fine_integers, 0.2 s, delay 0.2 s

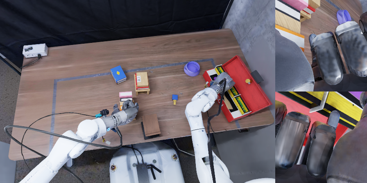R 558 -481 89, 28 -31 -91, -10 93 -35, 35, tips -54 -142 239, -50 -186 240, -25 -147 137, -3 -149 134, 15 -155 126. L 481 73 171, 95 -8 -31, -8 -100 0, 87, tips -85 117 227, -88 221 226, -35 153 129, -16 156 127, 5 164 120. Camera 117 77 1038, 43 -8 -90, -18 -98 0
55839,-48126,8911,-2199,28246,-4905,3531,-5413,-14239,23935,-4974,-18631,23965,-2451,-14655,13666,-330,-14882,13376,1491,-15488,12612,48104,7311,17091,25067,-1083,18094,8694,-8510,11670,22665,-8805,22076,22552,-3456,15293,12864,-1568,15560,12686,515,16390,11972

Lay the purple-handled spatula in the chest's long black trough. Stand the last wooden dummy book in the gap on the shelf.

55020,-51641,14521,-4225,29248,-4381,3785,-5372,-14324,23917,-4962,-18600,23959,-2453,-14660,13661,-330,-14883,13376,1491,-15489,12612,52771,7792,21470,25727,-251,17821,8983,-8504,11688,22670,-8796,22058,22558,-3456,15293,12864,-1568,15560,12686,515,16390,11971
